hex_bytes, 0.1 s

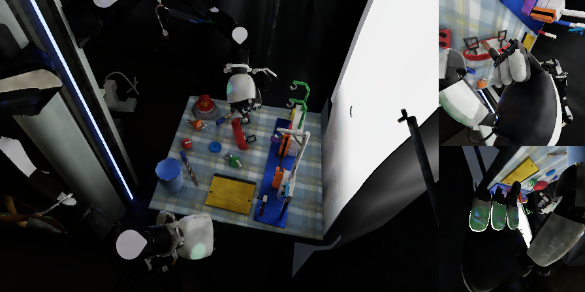R -93 702 300, -16 45 88, -93 -36 2, 65, tips 47 123 71, 58 37 85, 27 85 -4, 45 78 -12, 57 81 -32. L 98 731 716, -13 99 11, -9 10 -99, 49, tips 36 -110 75, 40 -38 82, 18 -76 6, 34 -76 -8, 48 -75 -21. Camera 815, 0 79 61, 100 0 0

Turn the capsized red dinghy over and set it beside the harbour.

8008008008008008004118008008008008008008008008008008008008008008007ED8037F57AB7457A2861800800800800800800800800800800800800800800800
